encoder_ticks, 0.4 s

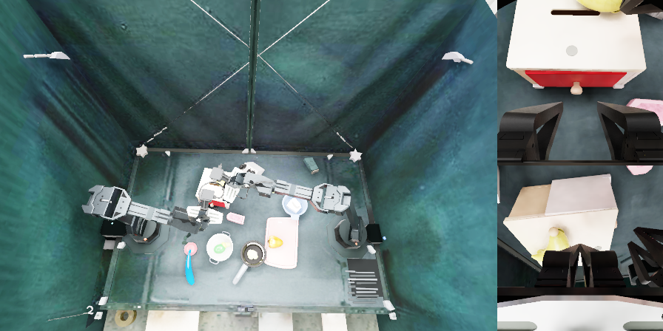R joints -18 29 -20 1 51 0, 161 111 126, 13 50 -85, -96 27 1, 0. L joints -7 -8 39 39 63 -107, 79 171 83, 55 -11 -83, -17 -98 2, 37. Camera -239 21 1207, 43 -1 -90, 3 -100 3
1842,2377,1815,2055,2626,2044,0,1967,1960,2491,2493,2763,829,37

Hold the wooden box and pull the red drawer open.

1843,2379,1835,2054,2605,2045,0,1982,1973,2508,2505,2739,824,37
